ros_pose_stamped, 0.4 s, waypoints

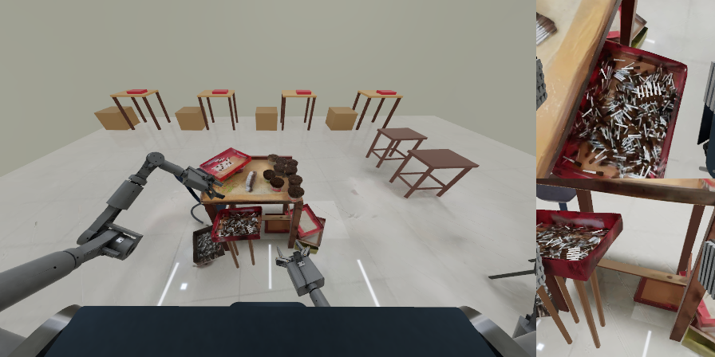R 367 -84 83, 88 29 -37, 32 -95 0, 81. L 605 237 177, 20 -64 -74, -95 -31 1, 81. Base. Camera 57 2 745, 75 0 -66, 0 -100 0
right_pose: {position: {x: 0.3674, y: -0.0838, z: 0.0828}, orientation: {x: -0.817, y: -0.132, z: -0.554, w: 0.090}}
right_gripper: {position: 0.0806}
left_pose: {position: {x: 0.6052, y: 0.2374, z: 0.1774}, orientation: {x: 0.754, y: -0.548, z: 0.289, w: 0.216}}
left_gripper: {position: 0.0806}
base: {forward: 0.0000, left: 0.0000, turn_left: 0.000}

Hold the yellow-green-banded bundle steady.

right_pose: {position: {x: 0.3674, y: -0.0835, z: 0.0829}, orientation: {x: -0.817, y: -0.132, z: -0.554, w: 0.090}}
left_pose: {position: {x: 0.6053, y: 0.2378, z: 0.1775}, orientation: {x: 0.756, y: -0.544, z: 0.291, w: 0.217}}
base: {forward: 0.0178, left: -0.0075, turn_left: -0.003}
